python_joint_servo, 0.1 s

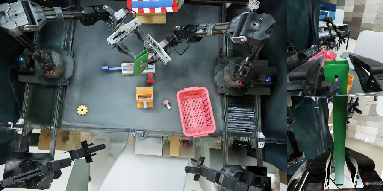R joints -23 14 31 -73 -71 -137, -16 10 212, -67 74 -5, -74 -67 1, 17. L joints 27 5 24 -101 77 114, -4 10 303, -74 -67 6, -67 74 11, 58. Camera -311 -21 1048, 18 1 -98, 6 -100 0
right.servo_j([-0.402, 0.248, 0.534, -1.278, -1.231, -2.384])
right.gripper.move(0.017)
left.servo_j([0.479, 0.092, 0.425, -1.761, 1.350, 1.993])
left.gripper.move(0.058)

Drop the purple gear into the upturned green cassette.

right.gripper.move(0.002)
left.servo_j([0.477, 0.050, 0.386, -1.749, 1.330, 1.932])
left.gripper.move(0.059)
